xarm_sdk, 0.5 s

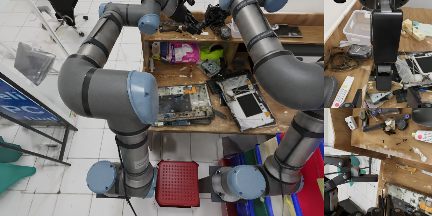R 669 -132 348, -10 70 -71, 10 -70 -71, 8. L 663 -109 346, 12 -76 -64, -99 -15 0, 66. Camera -44 33 908, 44 2 -90, 3 -100 -1
right.set_servo_cartesian([668.8, -132.4, 348.3, -135.0, -0.2, 8.3])
right.set_gripper_position(81)
left.set_servo_cartesian([663.2, -109.2, 346.3, 179.8, -50.3, -81.1])
left.set_gripper_position(643)

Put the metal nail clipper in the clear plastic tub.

right.set_servo_cartesian([721.2, -261.0, 354.1, -143.3, -2.3, 5.1])
right.set_gripper_position(0)
left.set_servo_cartesian([622.4, 0.8, 386.6, 179.9, -50.2, -81.1])
left.set_gripper_position(638)
